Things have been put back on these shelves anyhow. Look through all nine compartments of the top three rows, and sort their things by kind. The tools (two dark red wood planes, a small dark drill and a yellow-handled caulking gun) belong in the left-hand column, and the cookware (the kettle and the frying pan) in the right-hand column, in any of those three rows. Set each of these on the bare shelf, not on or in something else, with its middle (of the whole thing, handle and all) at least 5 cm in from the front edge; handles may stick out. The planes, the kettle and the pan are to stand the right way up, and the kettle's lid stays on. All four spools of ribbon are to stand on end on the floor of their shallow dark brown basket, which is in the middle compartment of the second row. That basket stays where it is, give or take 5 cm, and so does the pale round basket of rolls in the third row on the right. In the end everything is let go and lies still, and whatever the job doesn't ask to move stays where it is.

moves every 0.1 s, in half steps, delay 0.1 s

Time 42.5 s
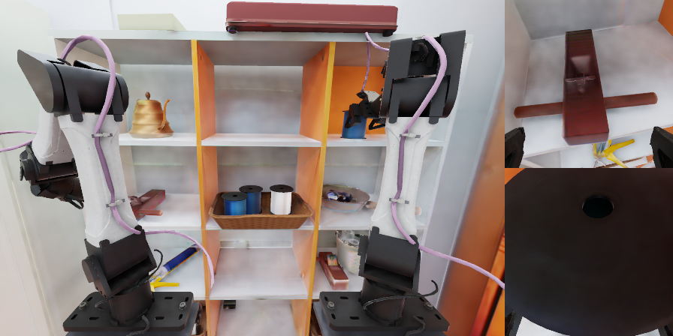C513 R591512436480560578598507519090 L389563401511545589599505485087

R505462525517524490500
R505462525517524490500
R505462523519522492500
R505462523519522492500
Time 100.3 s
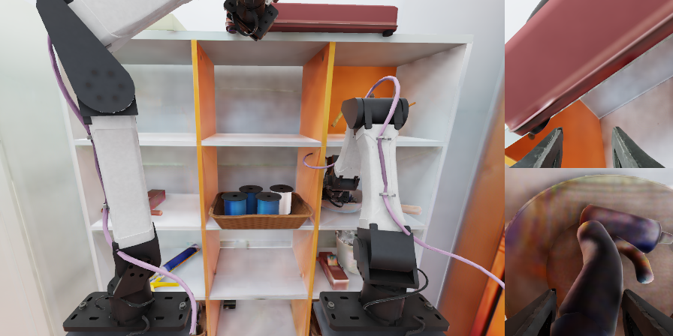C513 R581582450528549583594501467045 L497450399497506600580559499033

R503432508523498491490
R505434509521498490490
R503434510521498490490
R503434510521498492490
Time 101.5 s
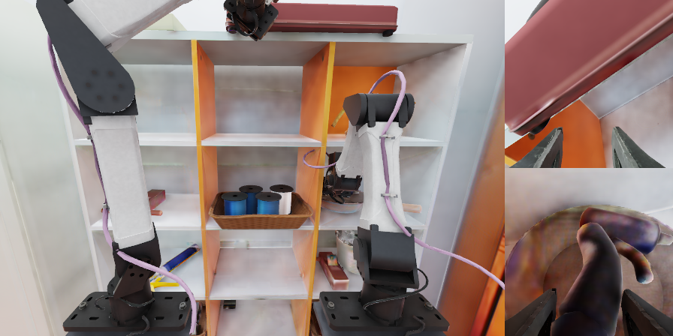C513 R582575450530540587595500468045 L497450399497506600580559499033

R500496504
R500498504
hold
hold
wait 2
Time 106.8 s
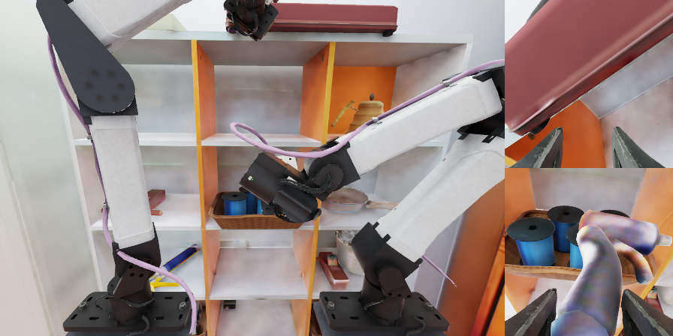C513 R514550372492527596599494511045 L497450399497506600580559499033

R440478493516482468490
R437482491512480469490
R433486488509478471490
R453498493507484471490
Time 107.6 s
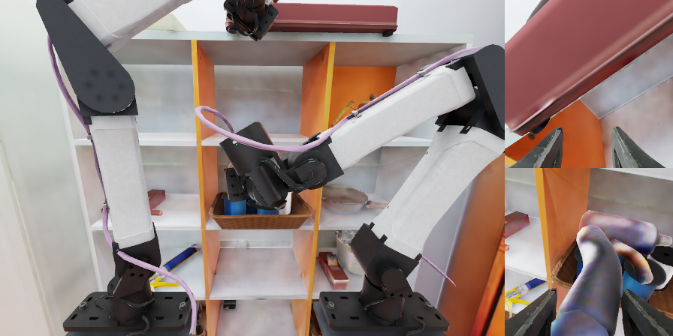C513 R491540370470520593594492532045 L497450399497506600580559499033

R441500489504478478490
R437500491506476479490
R422496491506474479490
R440506493504480478490
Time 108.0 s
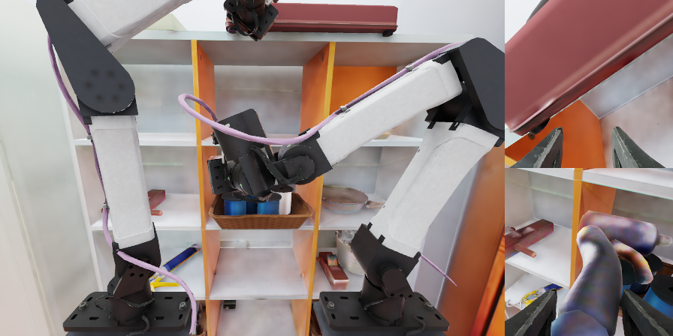C513 R481535368459518589590492543045 L497450399497507600580559499033

R438502495506478481490
R434500497506476483490
R420496499506474485490
R438504499504478484490
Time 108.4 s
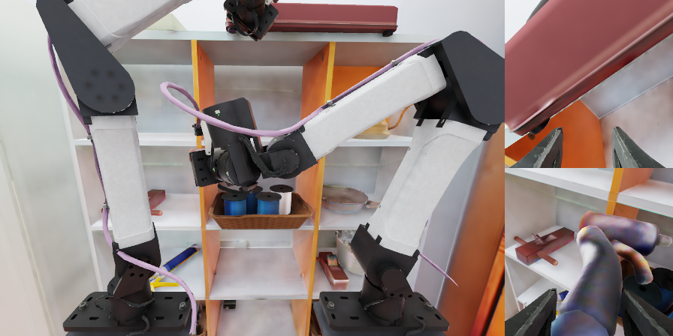C513 R471530367449516584584491553045 L497450399497507600580559499033

R436502499506478487490
R432500500506476487490
R415492504506474487490
R432500500506478487490
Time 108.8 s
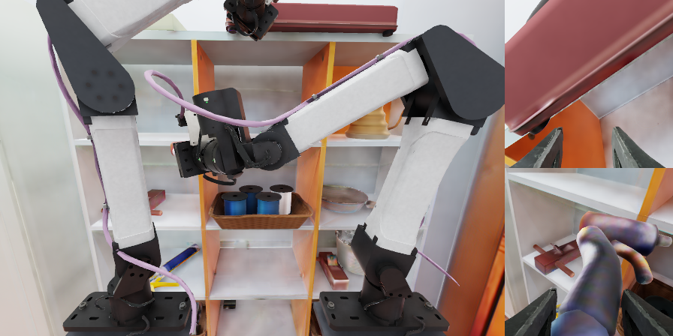C513 R461525368440514579579490561045 L497450399497507600580559499033

R433498508505480489490
R431500520504484486490
R422498531504486486490
R428502548502492484490
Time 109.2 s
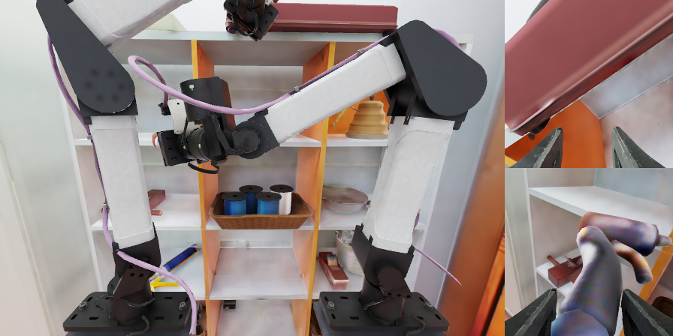C513 R451519371434511574574490567045 L497450399497507600580559499033

R439514557500496480490
R446526568499500478490
R455536577495508477490
R461542580493514477490
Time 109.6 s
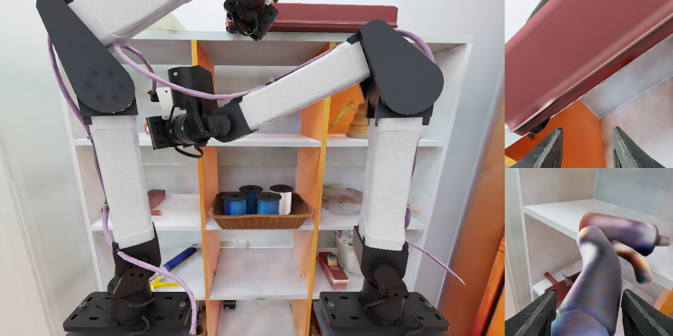C513 R442513381435509575575490566045 L497450399497507600580559499033

R464542583490518479490
R475544560490516483490
R479546564490520483490
R482550572488522483490
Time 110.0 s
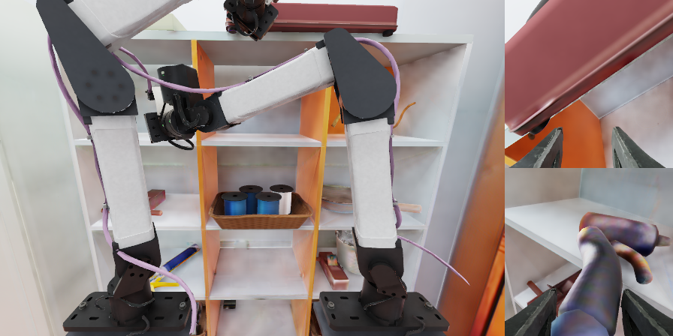C513 R437512393442512580580489560045 L497450399497507600580559499033

R476548586488526483490
R481556596488530483490
R485564597488534481490
R489568575488528481490
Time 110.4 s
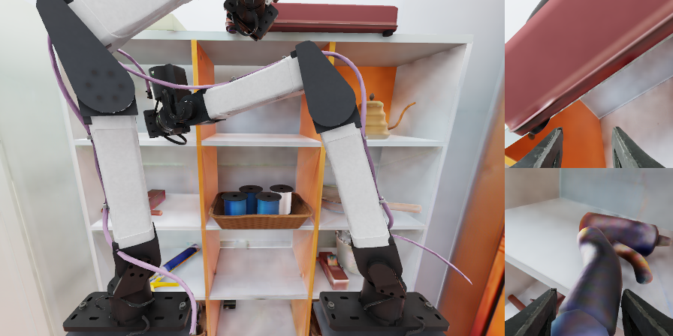C513 R433511405452514586586490550045 L497450399497507600580559499033

R491572565488528481490
R495574562486528480490
R495570558488528483490
R500572554488526481490
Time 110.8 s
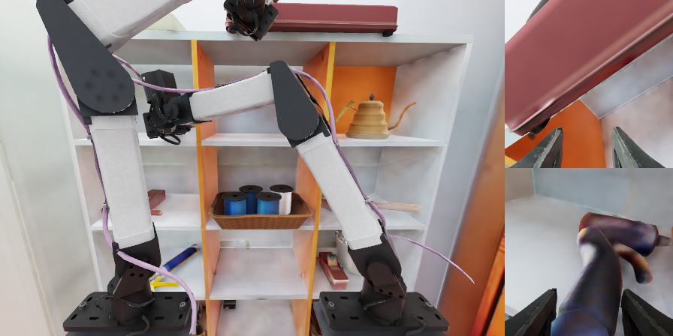C513 R430513415463516591592491539045 L497450399497507600580559499033

R507574541488524481490
R507572531490520481490
R501568512490510481490
R494564501492502481490
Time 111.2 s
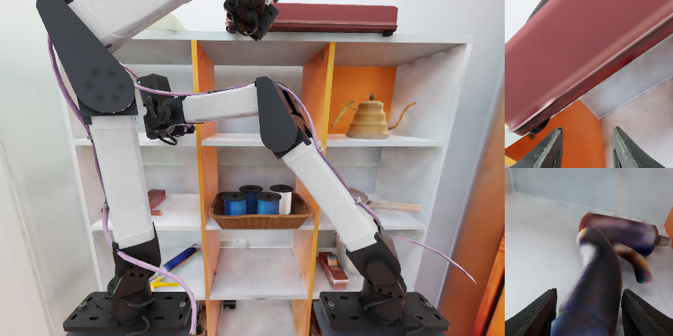C513 R429515421471517594595491531045 L497450399497507600580559499033

R494580499489500477490
R496600500485500470490
R498598502485502470490
R498594502487502470490
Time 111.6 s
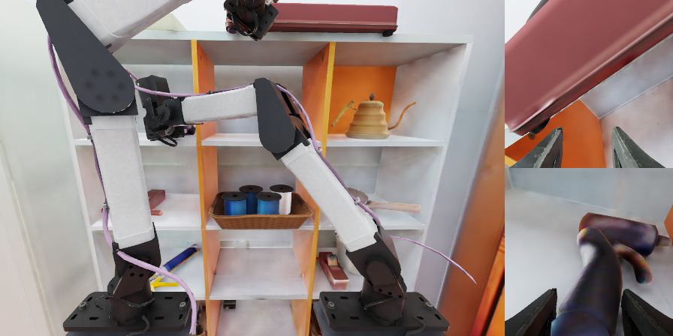C513 R429516421472518594595490530045 L497450399497507600580559499033

R498594502487502470490
R500594502487502470490
R498552504494502485523
R497510506502504500523
R497510506502502500521
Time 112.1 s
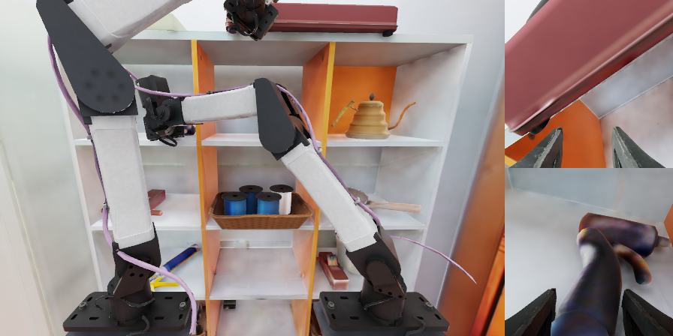C513 R429514421472517594595492530056 L497450399497507600580559499033

R498530504497502492500
R498556502492500481500
R498564500489500477500
R496570500489498475500
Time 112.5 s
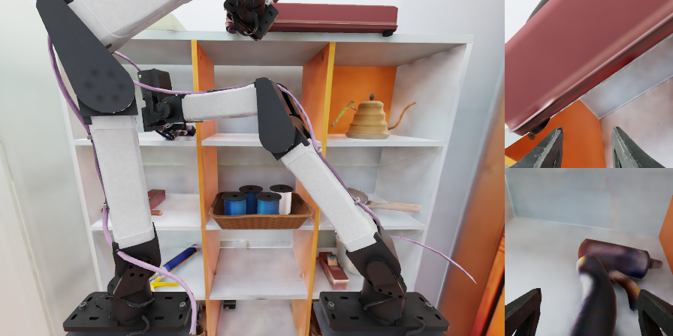C513 R429508422472510595596499528067 L497450399497507600580559499033

R496570500489498475500
R496572500489498475500
R496570500489498475500
R496566500489498477500
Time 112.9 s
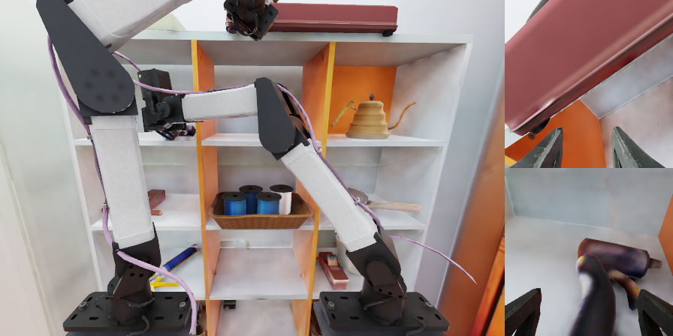C513 R429509422472511595596498528067 L497450399497507600580559499033

R496556502490498481500
R496542500493498487500
R496524500497498494500
R498506500
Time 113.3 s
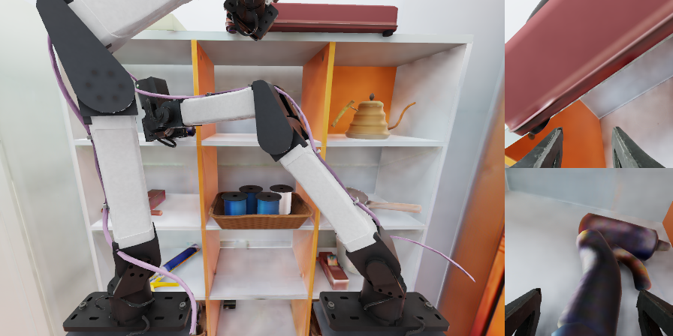C513 R429517422473518595595490529067 L497450399497507600580559499033

R500492500
R500490500
R500490500
R500490500
R500490500
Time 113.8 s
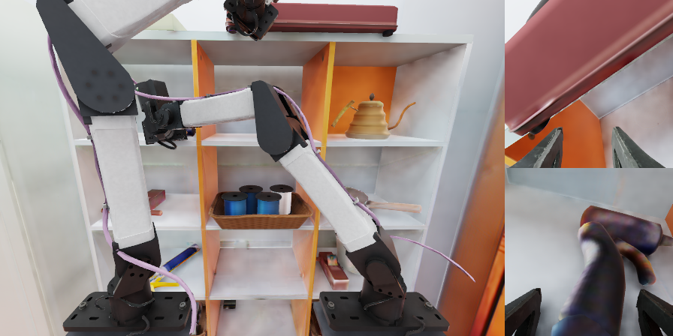C513 R429518422473519594595489529067 L497450399497507600580559499033

R500490500
R500492500
R502492500
R502494500
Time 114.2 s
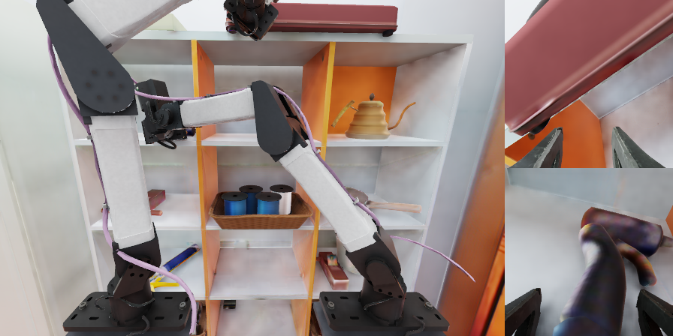C513 R428518422472518594595490530067 L497450399497507600580559499033

R502494500
R502496500
R502496498
R505478476498496500500
R509462453494490499500
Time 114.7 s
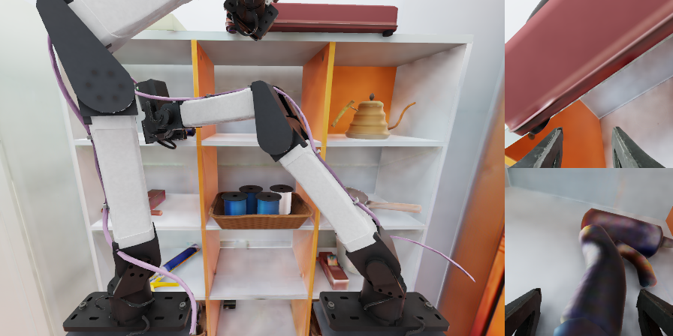C513 R428518422472518594595490530067 L497450399497507600580559499033

R522452430490486499500
R532442409488484501500
R531442423489486505500
R542460430487490507500
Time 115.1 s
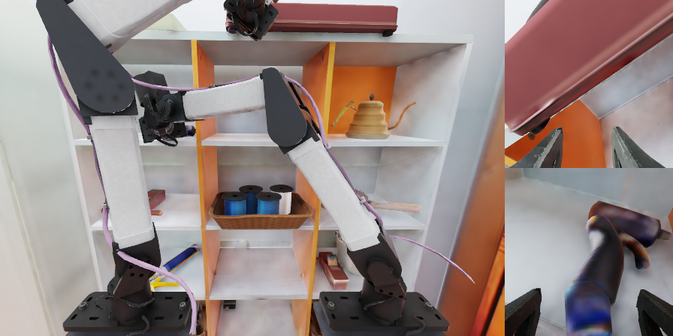C513 R430515413467523592593488536067 L497450399497507600580559499033

R554486436485492506500
R560510434482494502500
R564516437481494504500
R567514445483496510500
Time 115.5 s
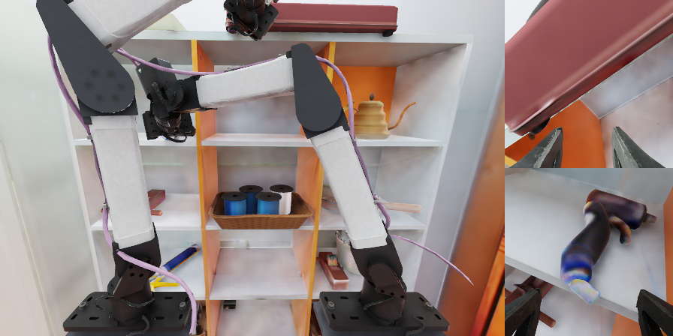C513 R438515404464529589591490540067 L497450399497507600580559499033

R572516454483498510500
R574520470485500512500
R573520480486502515500
R578526487486504515500
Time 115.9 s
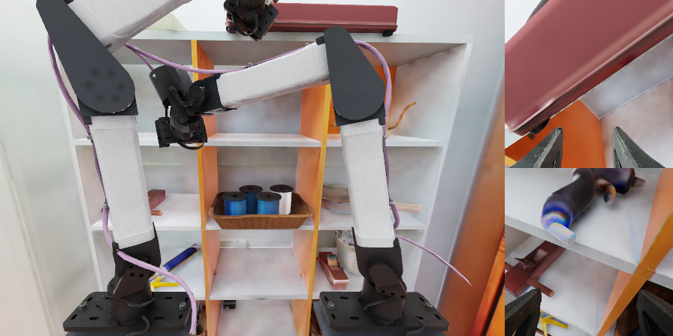C513 R449521397463536586590494542067 L497450399497507600580559499033

R555510494490504515500
R553508496490504517500
R553514492488504517500
R568530490486504515500
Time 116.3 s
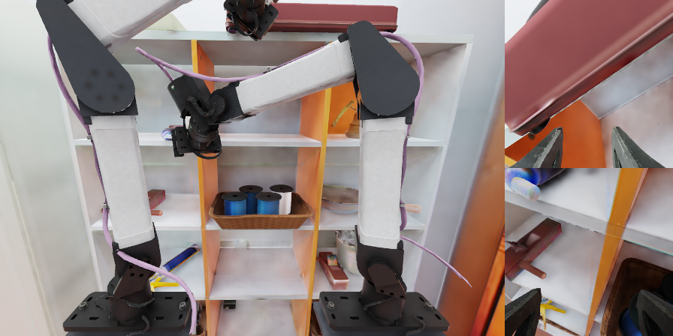C513 R459528395463540584591497541067 L497450399497507600580559499033

R553516492488504513500
R551516494490504513500
R553520492488502513500
R567536492487504511500
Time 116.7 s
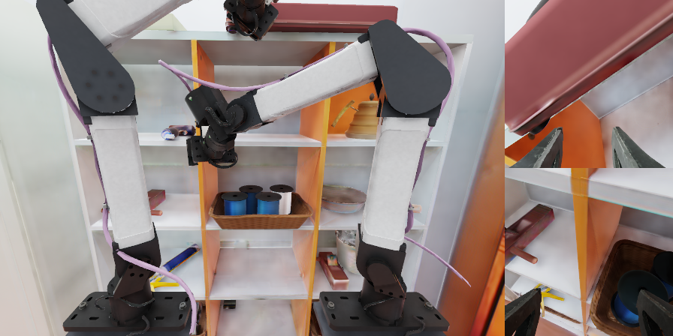C513 R468534394464545582592501540067 L497450399497507600580559499033

R555524494489504509500
R549522493489504511500
R551526492489502511500
R565540491487504509500
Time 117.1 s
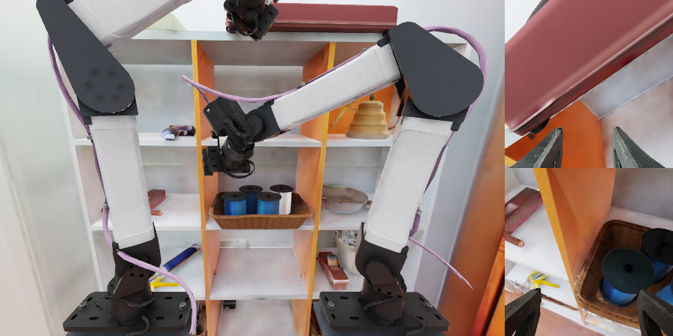C513 R478542393465550579592504539067 L497450399497507600580559499033

R551526494489504509500
R547524493489502509505
R549530493489502511505
R563542491487504509500
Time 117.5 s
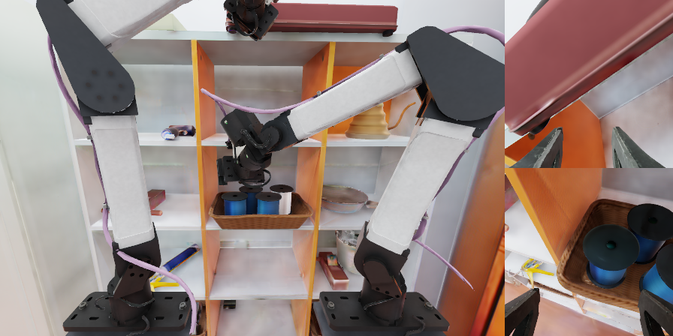C513 R487549392466555576593507537070 L497450399497507600580559499033

R549532492489504507500
R543528493491502507500
R547532493491500507500
R563544493489500505500
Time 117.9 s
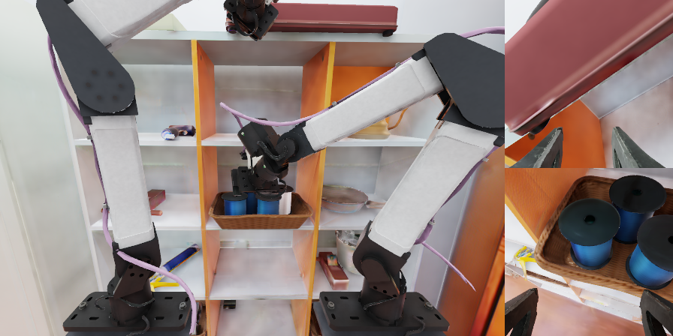C513 R497556391467559574594509534071 L497450399497507600580559499033

R547530493492500503500
R541528495492498503506
R543532495492498503506
R559546495490498503500
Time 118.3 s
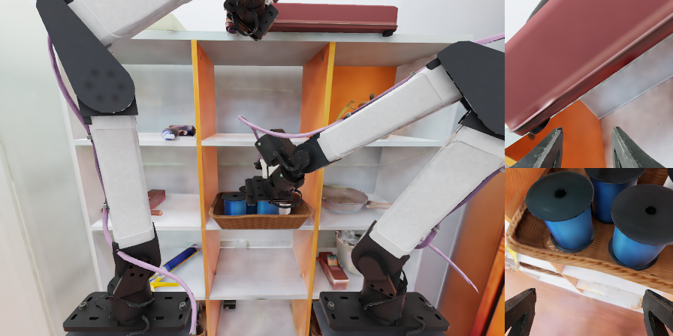C513 R506564390469563571594512531075 L497450399497507600580559499033

R545534495494498501500
R541530497494496503500
R542530501496496504500
R556540504494498503500
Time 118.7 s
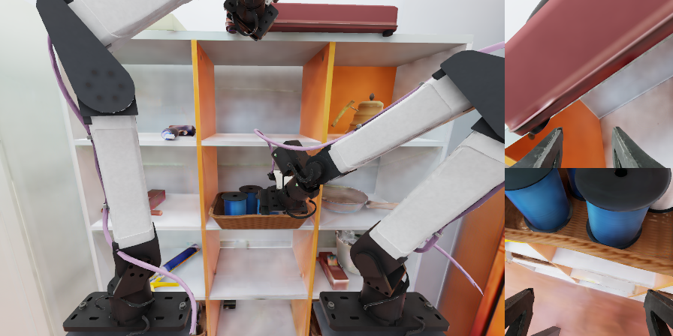C513 R516572389471568568595513528077 L497450399497507600580559499033

R540530501
R536528506498494502505
R539528512498494502505
R553540516496496502500
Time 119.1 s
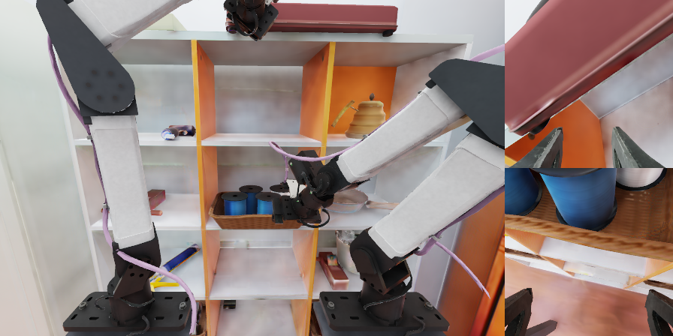C513 R526578390473570566596514525080 L497450399497507600580559499033

R541538513494494499500
R537536514498492500500
R540530523502492500500
R553534528502494500500
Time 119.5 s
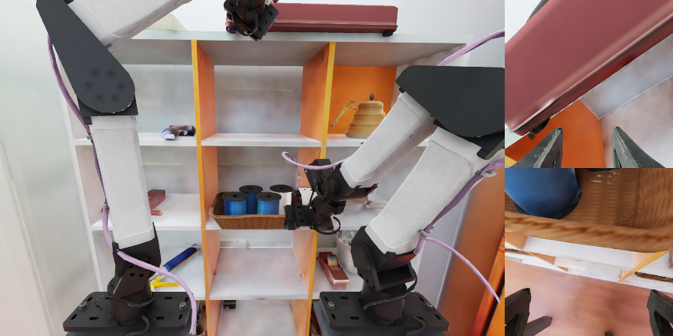C513 R536586393476574563597513521081 L497450399497507600580559499033

R540524523502494500500
R536522522506490501505
R539526525508492501505
R556538524506494501500
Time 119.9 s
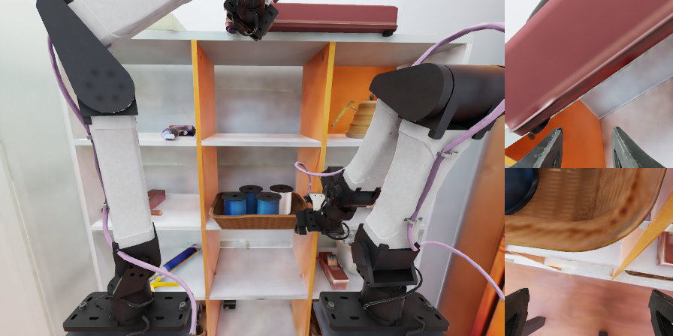C513 R545592396478575563597513519085 L497450399497507600580559499033

R542530519506494501500
R540526523512492501500
R541526525514492500500
R546534521512494499500
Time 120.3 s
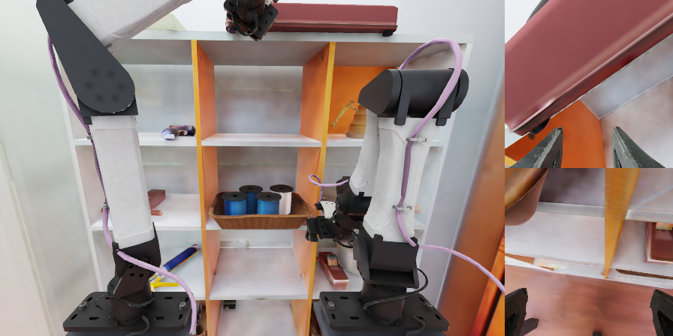C513 R555599398479575563598513517086 L497450399497507600580559499033

R549536526514496498500
R550534536521494496500
R544526539521494496500
R546526539523494497500
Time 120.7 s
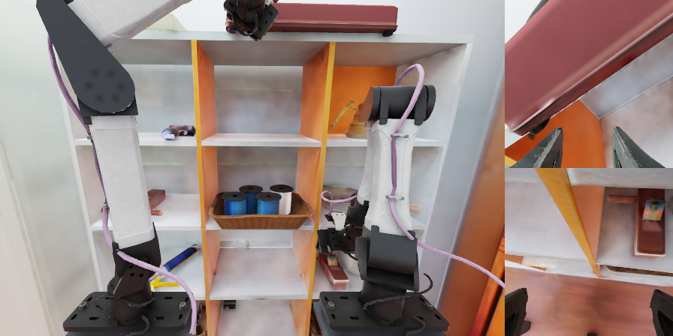C513 R564609398482575564598512514086 L497450399497507600580559499033

R546530537525496495500
R539532529519496496500
R539540525519496496500
R541540529521496496500
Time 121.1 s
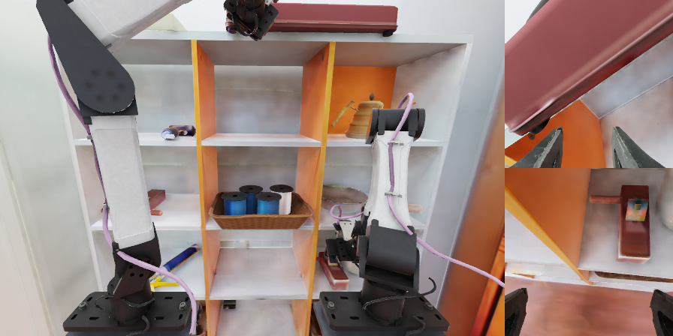C513 R572617401484571568599510513086 L497450399497507600580559499033

R539542527519498496500
R537546526518500498500
R535546532519500496500
R540554535519502496500
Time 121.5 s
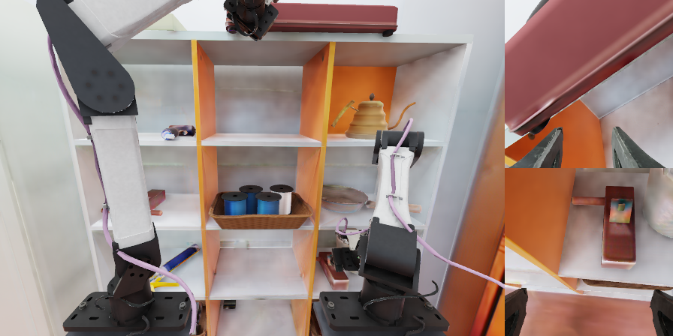C513 R579626404487567573599506511086 L497450399497507600580559499033

R538558539516504498500
R535560542514504500500
R531562546514506502500
R519542530509504505500
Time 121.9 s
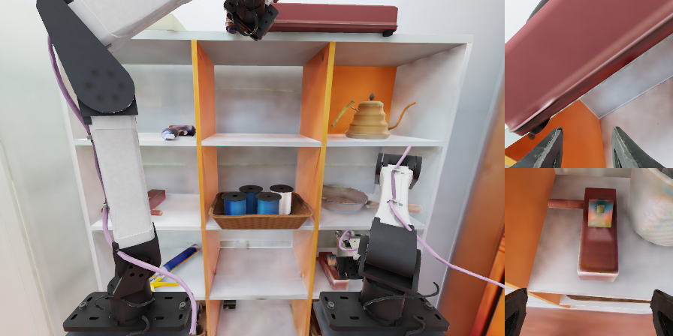C513 R587636411492561579600502509086 L497450399497507600580559499033

R513540526505506507500
R511536527505504507500
R511544529503504506500
R509544525504504504500
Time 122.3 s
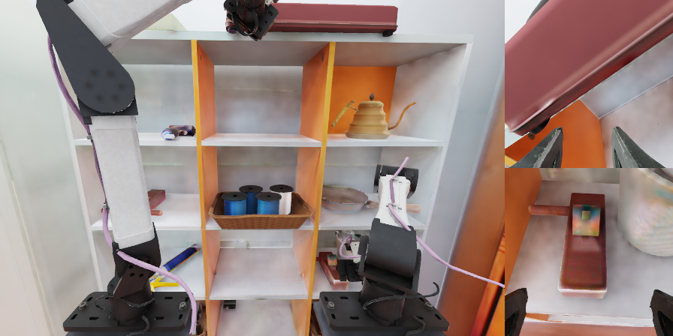C513 R591642417495557582600500507086 L497450399497507600580559499033

R504538517501504506500
R499534510499504506500
R497530508497504506500
R495526507497504506500
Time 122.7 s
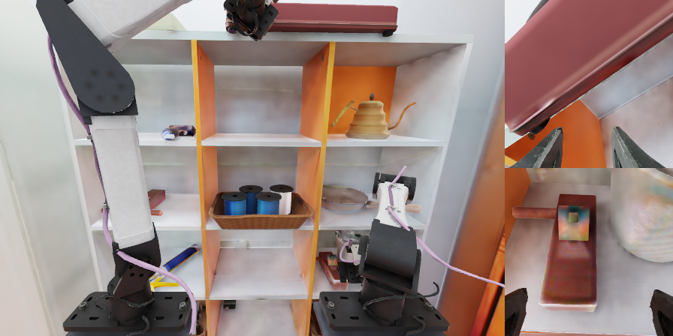C513 R593646421496554584600499505086 L497450399497507600580559499033

R497526508499502506500
R495528506497502506500
R496528504497502506500
R494526499497502508500
